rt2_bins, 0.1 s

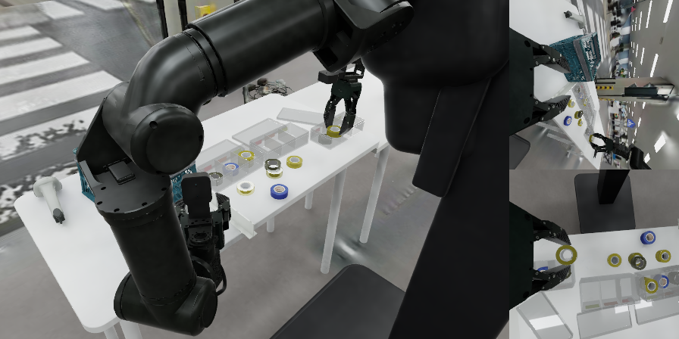R 322 -305 88, 2 18 -98, 99 -13 0, 54. L 253 311 174, 79 -55 -26, -57 -82 1, 61. Camera -291 667 709, 59 -56 -58, -69 -72 0

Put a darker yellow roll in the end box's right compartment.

0 135 107 128 128 128 126 152 128 128 128 128 128 128 99
